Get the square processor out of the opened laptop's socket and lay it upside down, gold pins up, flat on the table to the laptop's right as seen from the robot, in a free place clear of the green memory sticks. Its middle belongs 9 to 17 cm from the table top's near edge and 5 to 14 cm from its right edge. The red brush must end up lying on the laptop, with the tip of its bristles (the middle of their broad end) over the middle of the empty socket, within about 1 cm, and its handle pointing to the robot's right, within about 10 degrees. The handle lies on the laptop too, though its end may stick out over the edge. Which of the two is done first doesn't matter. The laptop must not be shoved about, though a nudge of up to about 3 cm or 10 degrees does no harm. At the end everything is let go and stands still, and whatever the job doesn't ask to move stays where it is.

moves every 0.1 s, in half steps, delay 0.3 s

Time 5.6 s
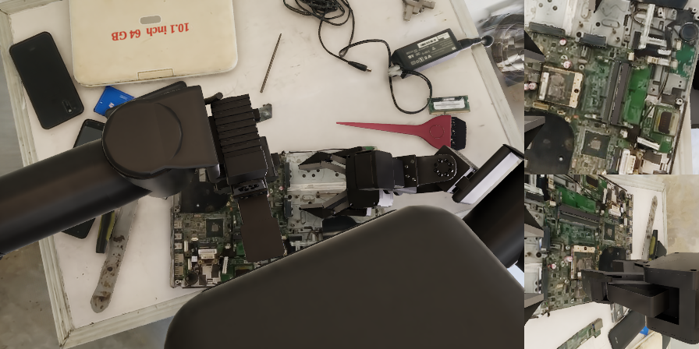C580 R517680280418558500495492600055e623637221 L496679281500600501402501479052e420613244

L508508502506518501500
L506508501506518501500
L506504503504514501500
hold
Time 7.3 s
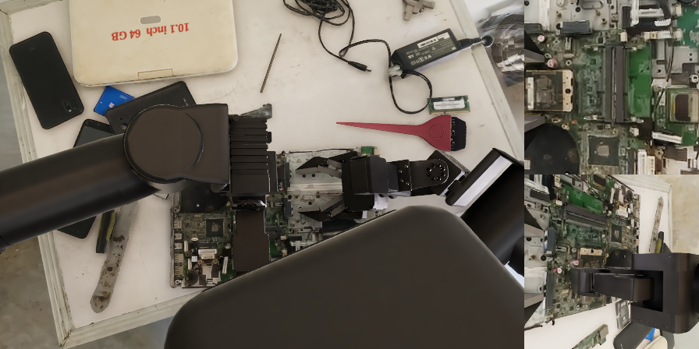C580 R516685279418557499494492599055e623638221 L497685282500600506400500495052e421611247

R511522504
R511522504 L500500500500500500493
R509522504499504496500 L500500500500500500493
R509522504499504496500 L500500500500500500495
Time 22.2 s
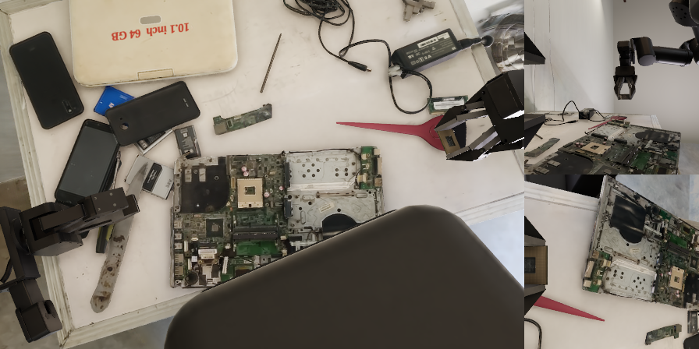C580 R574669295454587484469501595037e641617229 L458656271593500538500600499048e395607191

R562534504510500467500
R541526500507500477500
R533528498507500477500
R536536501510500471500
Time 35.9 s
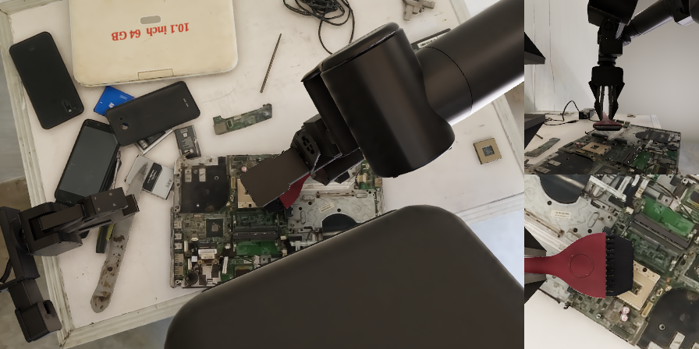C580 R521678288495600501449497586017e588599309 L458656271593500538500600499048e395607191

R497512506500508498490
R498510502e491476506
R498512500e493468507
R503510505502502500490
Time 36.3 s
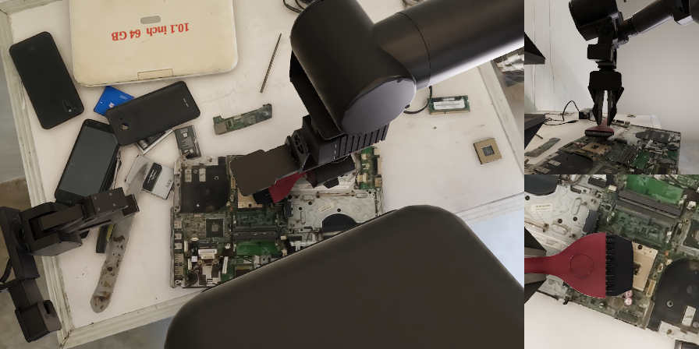C580 R520681288495600502462496593017e584598310 L458656271593500538500600499048e395607191

R502508502
R502504502e495482503
Re495480503
R501498504
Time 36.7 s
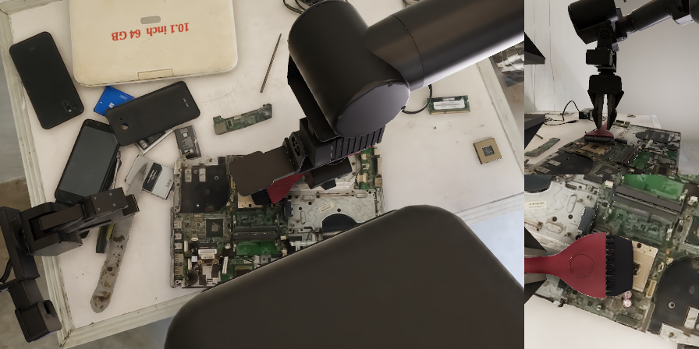C580 R519683287494600502463496593017e583595311 L458656271593500538500600499048e395607191

hold
hold
hold
hold
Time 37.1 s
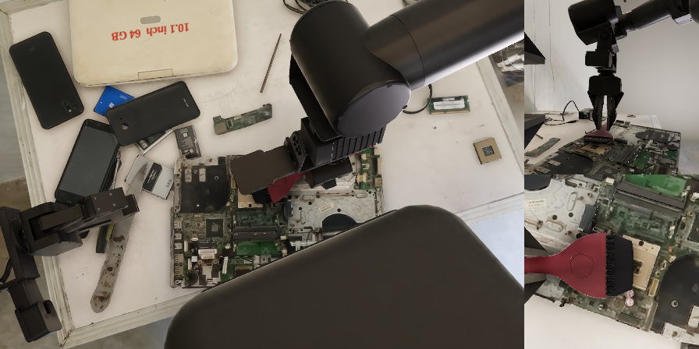C580 R520683288494600502464496593017e583593311 L458656271593500538500600499048e395607191

R500500500500500500514
R500500500500500500513
R500500500500500500510
hold
hold
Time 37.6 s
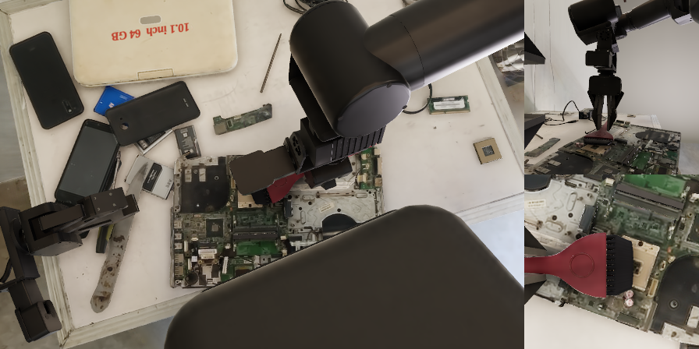C580 R520683288494600502464496593026e583593311 L458656271593500538500600499048e395607191

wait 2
R496458509
R492416519
R476400550e497402504
R472408570e496398499
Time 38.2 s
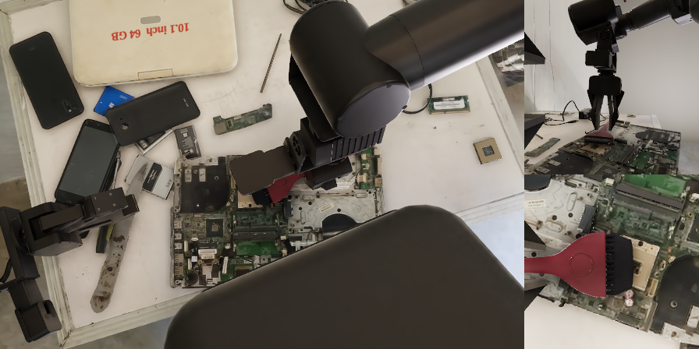C580 R520681287496600501463497593028e583589311 L458656271593500538500600499048e395607191

R481444555506500501500
R493480523
hold
hold
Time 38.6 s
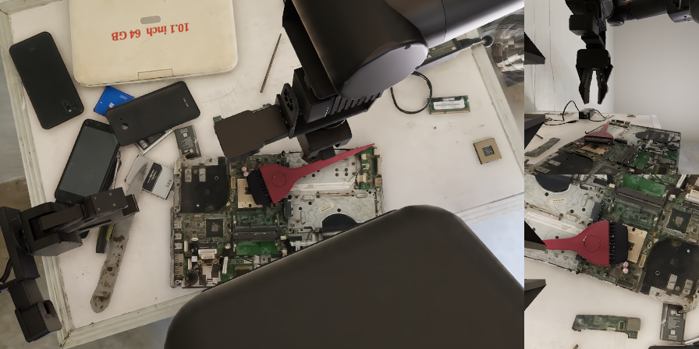C580 R516664297494600502463496593028e583577311 L458656271593500538500600499048e395607191

hold
hold
hold
hold
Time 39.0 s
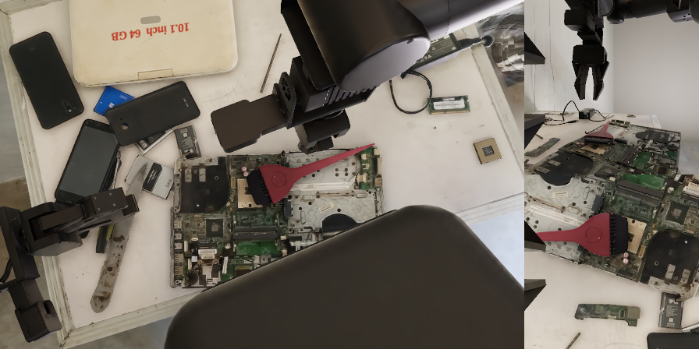C580 R516664297494600502463496593028e583576311 L458656271593500538500600499048e395607191

hold
hold
hold
hold
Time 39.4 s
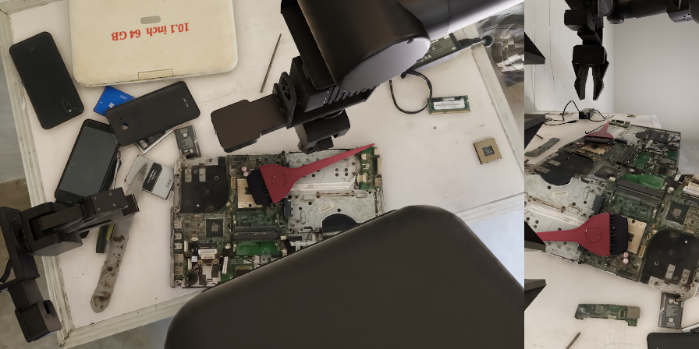C580 R516664297494600502463496593028e583576311 L458656271593500538500600499048e395607191

hold
hold
hold
hold
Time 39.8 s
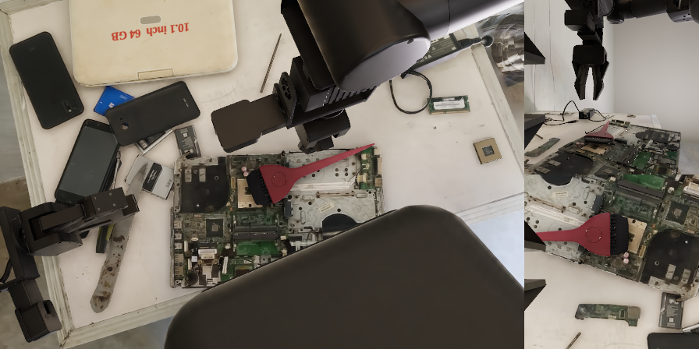C580 R516664297495600502463496593028e583576311 L458656271593500538500600499048e395607191

done
